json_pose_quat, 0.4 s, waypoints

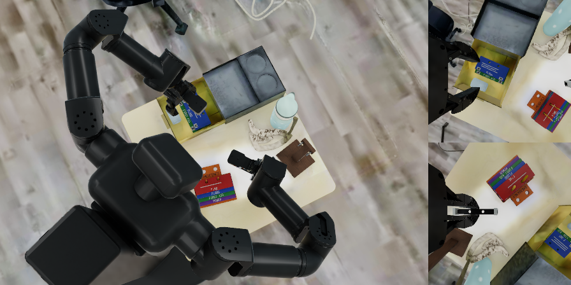R 313 -139 65, 5 11 -99, 95 31 8, 16. L 310 232 99, 2 -10 -99, -100 -5 -2, 75. Camera 9 -213 1981, 14 14 -98, 69 -72 0
{"right": {"position": [0.313, -0.139, 0.065], "rotation": [0.011, -0.586, -0.808, -0.059], "gripper": 0.016}, "left": {"position": [0.310, 0.232, 0.099], "rotation": [0.029, 0.722, -0.690, 0.044], "gripper": 0.075}}

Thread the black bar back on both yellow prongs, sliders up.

{"right": {"position": [0.314, -0.127, 0.077], "rotation": [0.019, -0.689, -0.719, -0.086], "gripper": 0.000}, "left": {"position": [0.281, 0.237, 0.099], "rotation": [0.046, 0.806, -0.586, 0.074], "gripper": 0.076}}
